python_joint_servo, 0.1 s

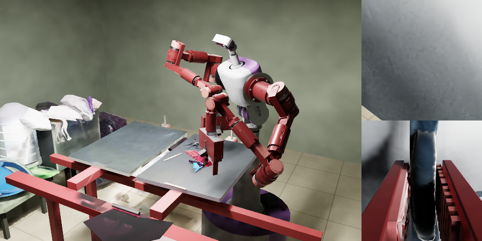R joints 35 114 -9 -88 101 77 25, 193 85 37, 1 0 -100, 100 -10 1, 11. L joints 13 54 -53 -115 -74 127 -60, 372 407 78, -2 -1 -100, 0 -100 1, 92. Camera 973 1679 810, -32 -88 -34, -94 34 0
right.servo_j([0.604, 1.982, -0.159, -1.528, 1.768, 1.344, 0.434])
right.gripper.move(0.011)
left.servo_j([0.227, 0.941, -0.933, -2.016, -1.291, 2.225, -1.051])
left.gripper.move(0.092)

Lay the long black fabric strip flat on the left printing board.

right.servo_j([0.584, 2.002, -0.173, -1.511, 1.752, 1.338, 0.443])
right.gripper.move(0.000)
left.servo_j([0.232, 0.937, -0.934, -2.020, -1.291, 2.224, -1.050])
